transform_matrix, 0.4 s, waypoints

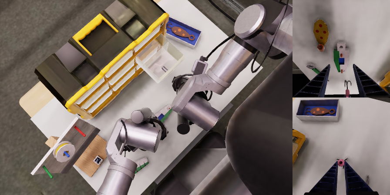R 244 -210 66, 33 -49 -81, -89 -44 -10, 17. L 224 -23 44, 0 -30 -95, 100 0 0, 55. Camera 178 82 1016, 14 -14 -98, -71 -71 0
right matrix: 0.305 -0.894 0.328 0.244 -0.757 -0.436 -0.486 -0.210 0.577 -0.100 -0.810 0.066; gripper: 0.017
left matrix: 0.004 1.000 0.003 0.224 0.954 -0.003 -0.299 -0.023 -0.299 0.004 -0.954 0.044; gripper: 0.055

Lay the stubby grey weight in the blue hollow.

right matrix: 0.312 -0.893 0.324 0.243 -0.756 -0.440 -0.485 -0.209 0.576 -0.094 -0.812 0.065; gripper: 0.030
